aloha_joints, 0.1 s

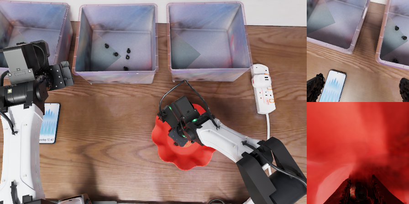R joints 35 104 52 -24 -5 -16, 281 -47 17, 17 20 -97, 78 -63 1, 24. L joints 13 85 77 -43 2 0, 390 345 250, 62 15 -77, 23 -97 0, 89. Camera 57 45 914, 35 0 -94, 2 -100 1
[0.223, 1.479, 1.338, -0.744, 0.032, -0.001, 0.99, 0.612, 1.814, 0.916, -0.414, -0.084, -0.287, 0.26]

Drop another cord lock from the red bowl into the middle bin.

[0.223, 1.479, 1.338, -0.744, 0.032, -0.001, 1.00, 0.604, 1.791, 0.897, -0.418, -0.082, -0.284, 0.22]
